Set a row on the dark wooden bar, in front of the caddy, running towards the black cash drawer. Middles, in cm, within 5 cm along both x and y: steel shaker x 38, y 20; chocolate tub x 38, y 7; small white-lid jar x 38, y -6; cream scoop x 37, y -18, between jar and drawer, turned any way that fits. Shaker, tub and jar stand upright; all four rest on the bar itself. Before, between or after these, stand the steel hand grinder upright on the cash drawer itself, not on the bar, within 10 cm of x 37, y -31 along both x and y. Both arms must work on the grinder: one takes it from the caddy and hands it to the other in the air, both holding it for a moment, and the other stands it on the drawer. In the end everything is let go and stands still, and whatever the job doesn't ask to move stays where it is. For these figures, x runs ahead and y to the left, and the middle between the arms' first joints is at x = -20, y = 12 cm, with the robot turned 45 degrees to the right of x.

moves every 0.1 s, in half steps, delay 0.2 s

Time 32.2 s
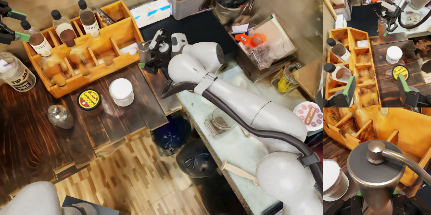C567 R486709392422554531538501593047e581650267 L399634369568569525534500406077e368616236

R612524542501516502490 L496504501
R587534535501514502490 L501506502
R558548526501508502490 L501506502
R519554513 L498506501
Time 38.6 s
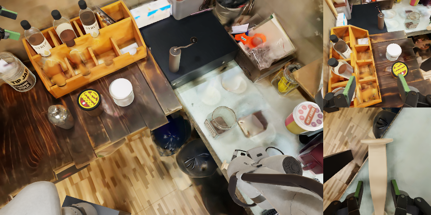C567 R586763280487599506543500590055e574604218 L397633369568569524534500406077e367616238

hold
hold
R500500500498500501460
R500500500498500501460
R503498501500500500460
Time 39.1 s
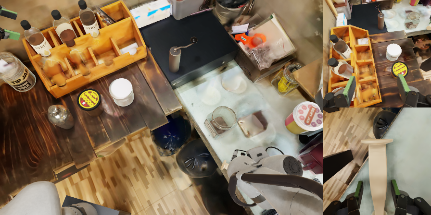C567 R586763280487599506543500591053e573604218 L397633369568569524534500406077e367616238

R503498501500500500460
R503496501500500500468
R502496499500500500472
R498466507500500500472
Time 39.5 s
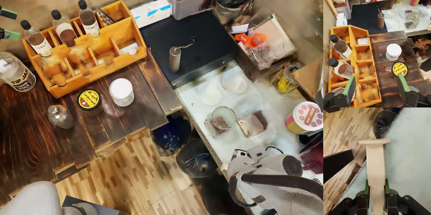C567 R586763280487599506542500591028e572603217 L397633369568569524534500406077e367616238

R494438514500500500472
R484414528
R475418535
R484458522
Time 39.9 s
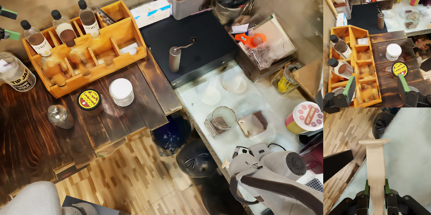C567 R585754282487599506542500591028e568602212 L397633369568569524534500406077e367616238

R498490507
R505508496
R504502501
hold
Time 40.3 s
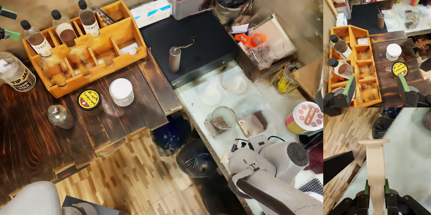C567 R582747286487599506543500590028e561600204 L397633369568569524534500406077e367616238

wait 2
R483480520500498500490
R466460538500494500490
R438436564500492500490
R430430570500490500490
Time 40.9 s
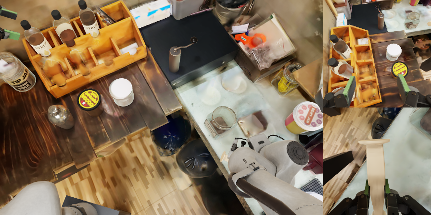C567 R580743290487599506540500591028e560600204 L397633369568569524534500406077e367616238

R423434581498490501490
R421440582498492501490
R418452587
R414460586498496501490
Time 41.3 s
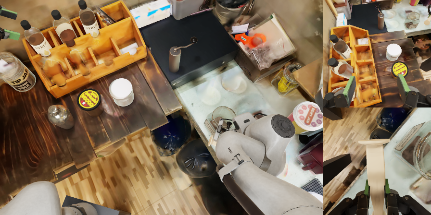C567 R564729306487599505534500594028e558601204 L397633369568569524534500406077e367616238

R413472588
R409478592
R408488592
R405494591500504500490
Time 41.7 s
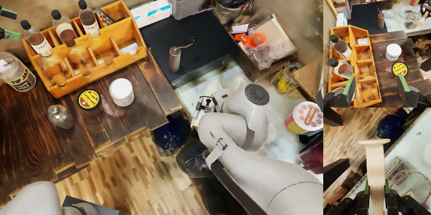C567 R545722324487599505532500595028e563603215 L397633369568569524534500406077e367616238

R407504590500506500490
R406512588500506500490
R407514590498508501490
R406514593497508499490
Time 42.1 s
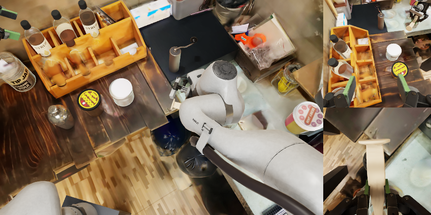C567 R525722342486599505535500594028e568611233 L397633369568569524534500406077e367616238

R406510593499508498490
R405510591499510498490e449578583
R404500587499518498490
R402490588499524498490
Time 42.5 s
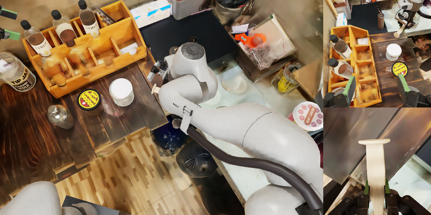C567 R505725360486599506541500591028e563625251 L397633369568569524534500406077e367616238

R420504572500524500490
R442526554498520501490
R477548528500510500490
R493554511
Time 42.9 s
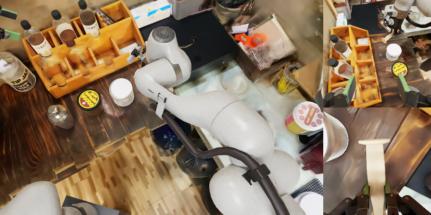C567 R489726374488599508555501583028e552639262 L397633369568569524534500406077e367616238

R502538499
R501522502
R499506503
hold
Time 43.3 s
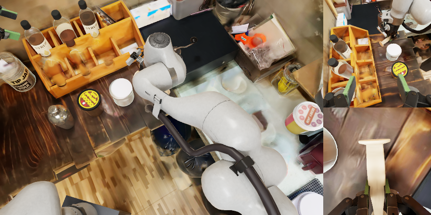C567 R488734375488599508556500583028e550644265 L397633369568569524534500406077e367616238

hold
hold
hold
hold
hold
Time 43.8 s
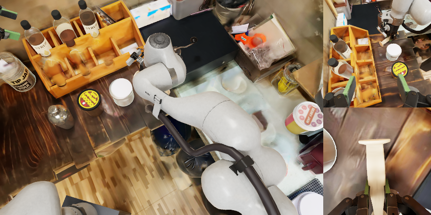C567 R488734375488599508556500583028e550645265 L397633369568569524534500406077e367616238

hold
R500498500500500500525
R499496498500500500525
R503466497500500500525
R506440494498500501517
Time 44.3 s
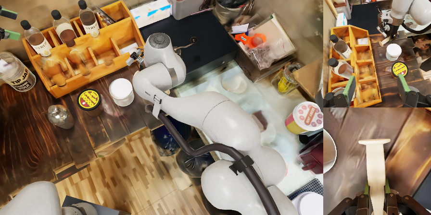C567 R488734375488599508556500583031e550644265 L397633369568569524534500406077e367616238

R513398488497500499507
R512384486
R509398489
R506424492
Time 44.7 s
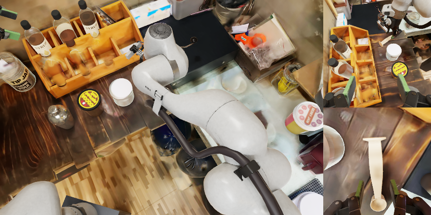C567 R490716374489599509556499583052e550639262 L397633369568569524534500406077e367616238

R503470497
R501492497
R499504496
hold
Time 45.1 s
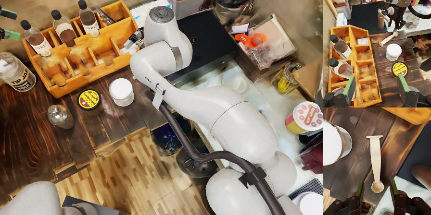C567 R490706374489599508556500583052e551636260 L397633369568569524534500406077e367616238

hold
hold
hold
hold
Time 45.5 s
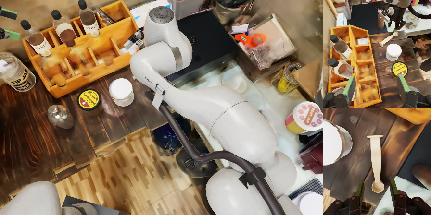C567 R490706374489599508556500583052e551636260 L397633369568569524534500406077e367616238

hold
hold
hold
hold
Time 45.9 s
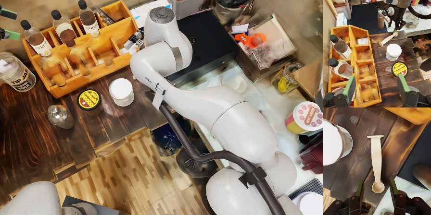C567 R490707373489599508556500583052e551636260 L397633369568569524534500406077e367616238

hold
hold
hold
hold
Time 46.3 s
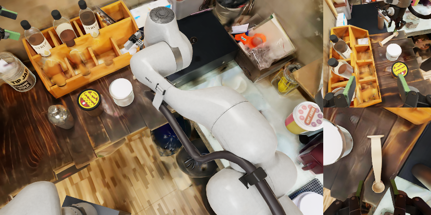C567 R490707373489599508556500583052e551636260 L397633369568569524534500406077e367616238

done
